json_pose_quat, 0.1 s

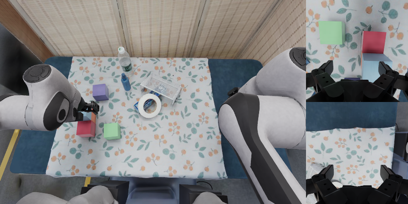R 336 -253 326, 2 1 -100, -100 -1 -2, 85. L 367 317 189, 0 0 -100, -16 99 0, 85. Camera 146 -3 879, 39 3 -92, 5 -100 -1
{"right": {"position": [0.336, -0.253, 0.326], "rotation": [0.008, -0.711, 0.704, -0.004], "gripper": 0.085}, "left": {"position": [0.367, 0.317, 0.189], "rotation": [0.001, 0.078, -0.997, -0.001], "gripper": 0.085}}

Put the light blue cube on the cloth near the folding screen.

{"left": {"position": [0.388, 0.355, 0.184], "rotation": [0.001, 0.077, -0.997, 0.000]}}
